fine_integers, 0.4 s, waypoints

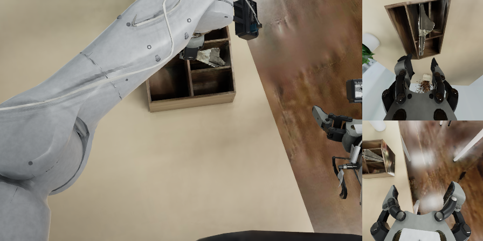R 454 -244 198, 80 11 -59, 14 -99 0, 121. L 554 69 210, 11 11 -99, -99 -11 -12, 44. Camera 185 53 1017, 26 2 -97, 7 -100 0
45434,-24378,19792,-27392,-1876,-13930,12060,55431,6937,20960,-22344,19820,-218,4386

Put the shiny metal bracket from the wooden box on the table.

45434,-24377,19792,-27392,-1876,-13930,12060,56055,6170,20776,-21705,20367,479,4250
